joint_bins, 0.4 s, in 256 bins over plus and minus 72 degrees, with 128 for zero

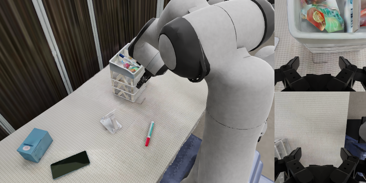R joints 0 -41 -1 -154 0 112 45, 324 -251 303, -3 1 -100, -100 0 3, 85. L joints 16 11 -47 -137 61 154 -134, 473 -34 150, 43 5 -90, 10 -99 -1, 85. Camera 45 570 817, 43 -56 -71, -79 -61 0

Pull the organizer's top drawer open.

128 128 128 128 128 128 128 255 127 131 130 131 130 127 128 255
